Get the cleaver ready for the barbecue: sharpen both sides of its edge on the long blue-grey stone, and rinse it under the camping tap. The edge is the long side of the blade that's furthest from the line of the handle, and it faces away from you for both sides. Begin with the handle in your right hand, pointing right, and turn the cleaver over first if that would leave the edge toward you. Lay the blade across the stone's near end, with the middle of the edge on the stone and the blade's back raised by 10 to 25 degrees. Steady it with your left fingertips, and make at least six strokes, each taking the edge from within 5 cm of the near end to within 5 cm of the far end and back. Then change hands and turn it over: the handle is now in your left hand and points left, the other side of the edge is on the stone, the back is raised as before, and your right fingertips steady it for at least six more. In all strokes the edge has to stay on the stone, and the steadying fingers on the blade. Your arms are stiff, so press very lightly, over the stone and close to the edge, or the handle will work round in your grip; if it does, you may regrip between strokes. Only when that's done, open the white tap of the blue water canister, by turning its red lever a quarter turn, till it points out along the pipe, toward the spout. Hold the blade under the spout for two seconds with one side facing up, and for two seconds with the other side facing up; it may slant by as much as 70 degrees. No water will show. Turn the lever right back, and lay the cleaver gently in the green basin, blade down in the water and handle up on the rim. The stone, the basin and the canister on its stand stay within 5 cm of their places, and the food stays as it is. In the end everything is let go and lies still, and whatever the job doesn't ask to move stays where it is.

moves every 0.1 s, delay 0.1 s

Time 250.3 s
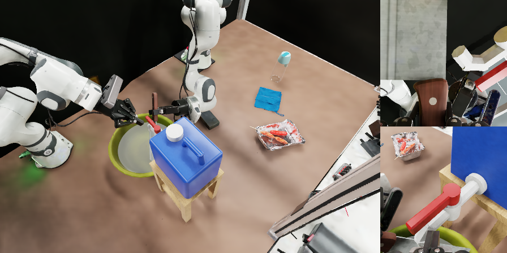C556 R458667368571570493491500400001e305588382 L461681391422463449562439451028e521609496

R502501499 L478502508497502472490
R500501498 L479503509496502473490
R500501498 L481504509496502473490
R499500498 L482505509496502473490
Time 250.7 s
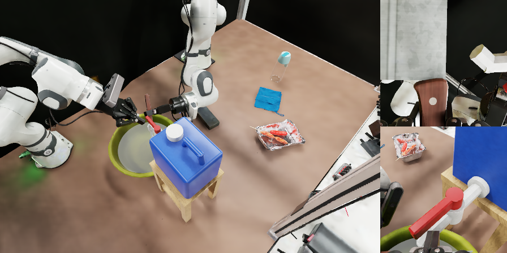C556 R459667368571570494491500400001e306587382 L455683391413484453541424450028e518603503

R499500498 L483506509497502473490
R499500498 L484505509497502473490
L484505510497502473490
L486504509497502474490
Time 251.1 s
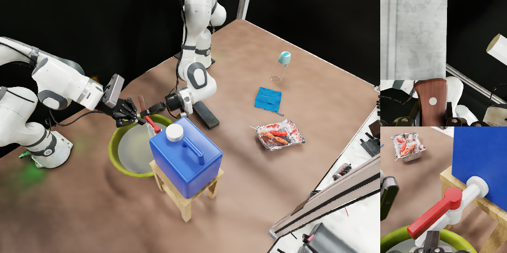C556 R459667368571570493491500400001e306587382 L449687392411508456518415450028e515599508

L491501508497501481490
L493500508498501483490
L495502507499501485490
L495503507499501484490
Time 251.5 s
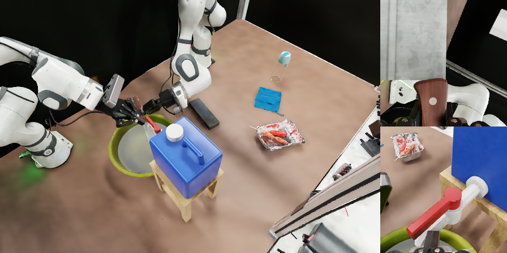C556 R459667368571570493491500400001e306587382 L445688393413525457498412452028e512596513

L494502507500501484490
L493501507500502483490
L493500507500502483490
L496498506500501488490
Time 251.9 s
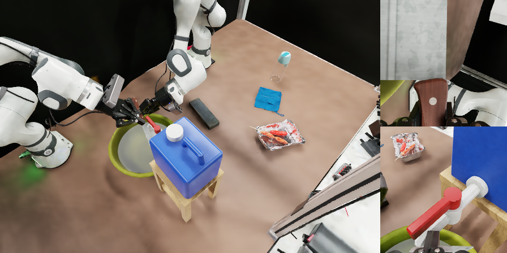C556 R459667368571570493491500400001e306587382 L443690394418539459482414453028e511595515

L498497506500500493490
L501498506
L503499505
L503499505
